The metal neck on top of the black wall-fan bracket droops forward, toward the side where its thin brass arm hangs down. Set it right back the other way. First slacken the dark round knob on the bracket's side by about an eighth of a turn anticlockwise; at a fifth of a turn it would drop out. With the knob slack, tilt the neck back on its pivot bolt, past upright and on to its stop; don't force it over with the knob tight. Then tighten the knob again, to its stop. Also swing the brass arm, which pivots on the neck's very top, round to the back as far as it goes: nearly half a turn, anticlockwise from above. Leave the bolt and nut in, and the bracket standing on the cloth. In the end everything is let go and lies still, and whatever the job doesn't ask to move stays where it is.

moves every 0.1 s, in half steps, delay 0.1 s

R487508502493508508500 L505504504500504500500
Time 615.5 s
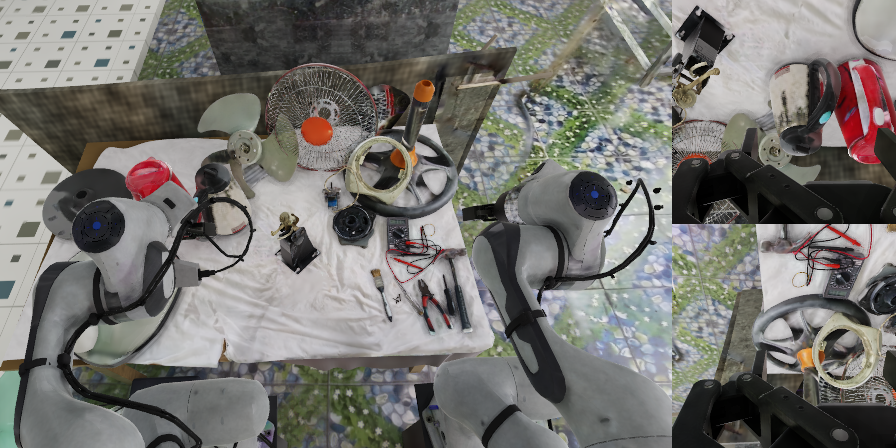C558 R581687373496587549400500492088e579643222 L417686361497587549400499495088e438644211

R476518502487514514500 L512508508500506500500
R447536505471530530500 L523518518500512500500
R423550510456542544500 L535526529503520499500
R397562516439558555500 L548534539503526499500
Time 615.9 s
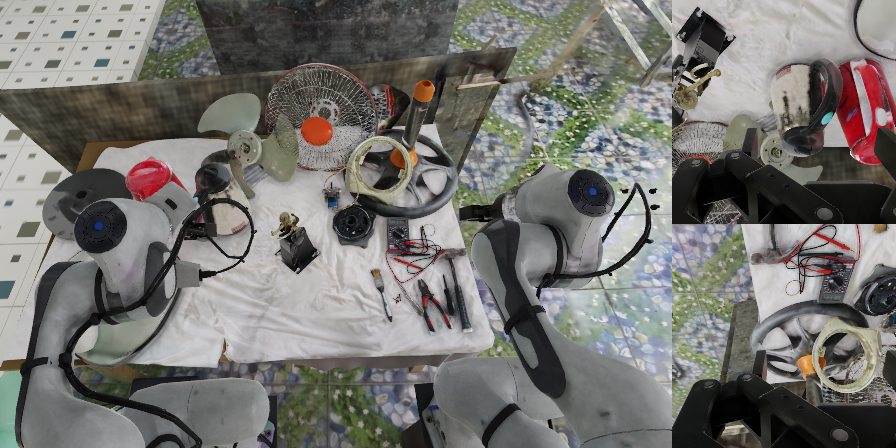C558 R577692371491590542401488504088e579639226 L419687362497587549400498497088e437643212

R382566523429568560500 L554540546501530496500
R375568532421576564500 L560544548501532496500
R372572535417578565500 L561544550502534494500
R374572535413582563500 L562544548502534494500
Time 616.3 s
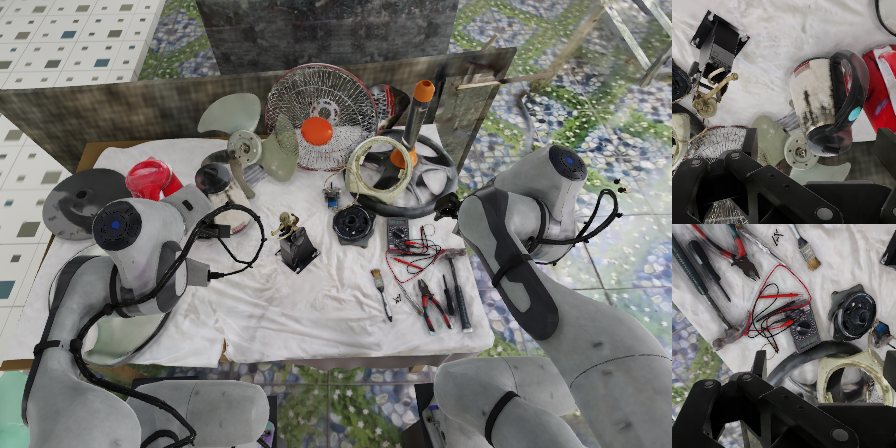C558 R562701372473594520415467541088e578629239 L425692367503586550400498509088e432640215

R375572534409584562500 L560542548502534494500
R373570531405584561500 L560542548501532496500
R373568531403586562500 L560542548501532496500
R375568532401586561500 L560542548501532496500
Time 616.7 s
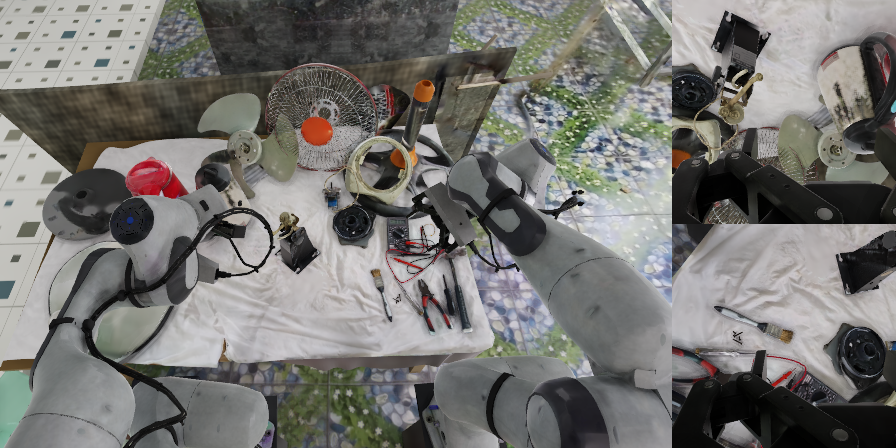C558 R543713374446584497454473585088e578618262 L433699373511586550403498525088e425634223

R379568533399586561500 L560542548501532496500
R382568532397586562500 L559542550501532496500
R382568532392584563500 L559540550501532496500
R382572530390584564500 L557538551501532496500
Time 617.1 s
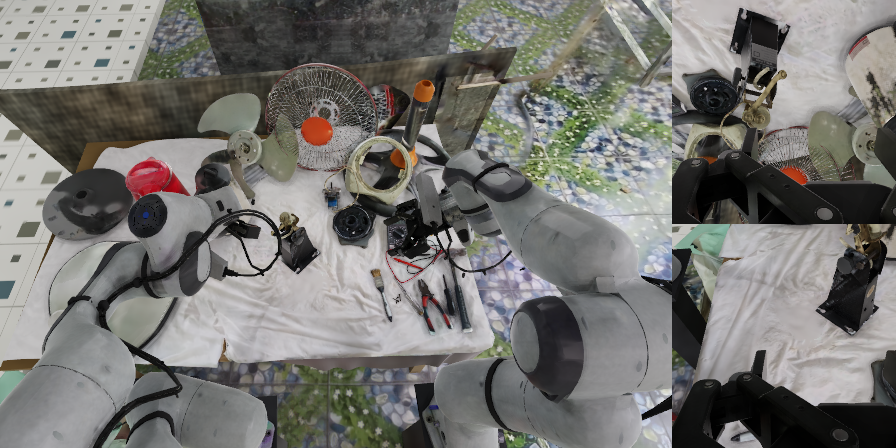C558 R525724378419558492501514599088e577615285 L441705379519585549408499539088e419628233

R383578528387582565500 L555536555501532496500
R386582525385580566500 L555534557501532496500
R387582523383576570500 L554534558501532498500
R392580520388570570500 L552534558501530498500
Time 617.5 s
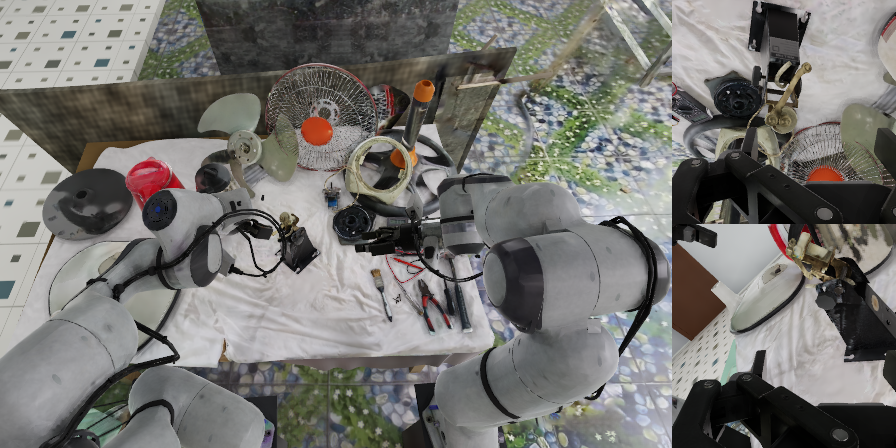C558 R507734382404525509524569568088e573619307 L449712384528585545415500553088e414624245

R396578520393564567500 L548532557501528498500
R412568517408554560500 L542526550500524500500
R425556515423546554500 L535522546502520501500
R446538511443534542500 L526514536502514501500
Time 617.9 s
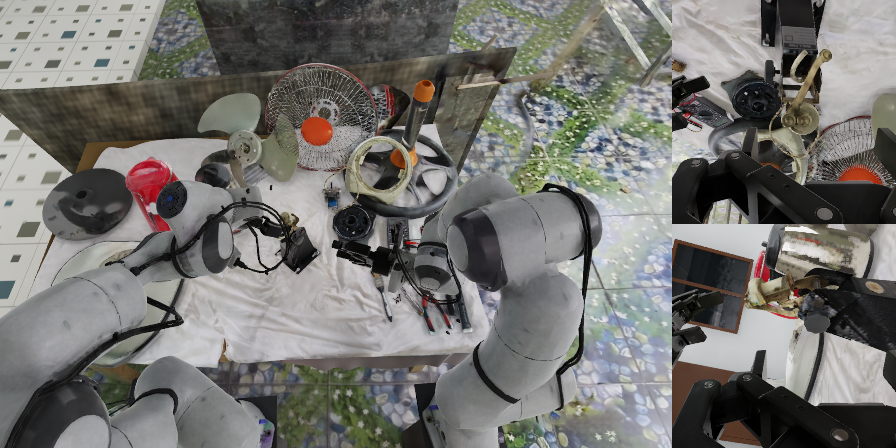C558 R492745384406504534510598517088e566627326 L456717390535584541423500564088e411621258

R463524511458524530500 L519508530503510499500
R480510510475514519500 L511502523503506499500
R489500513485508512500 L506496519
R494494513493506508500 L504494514
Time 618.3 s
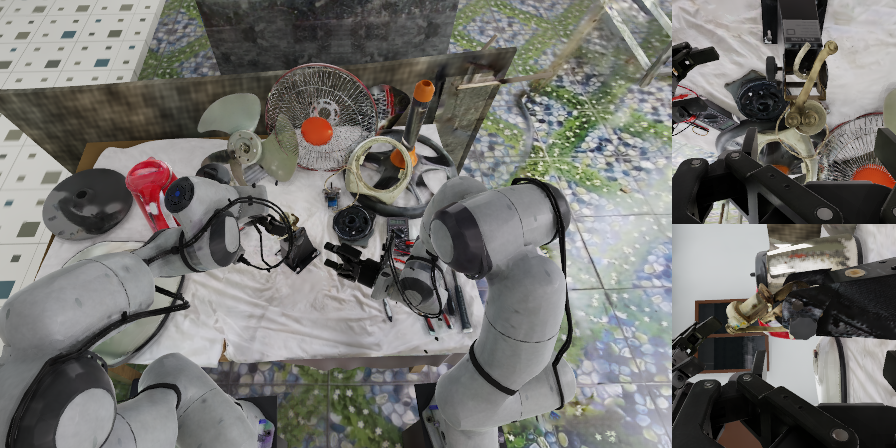C558 R487751384411499545497600496088e562633333 L458720392536584540426500568088e411620263

R494492513496504505500 L504492514
R494494511496504505500 L504494512
R495494509497504503500 L504494512
R494496506 L504496512
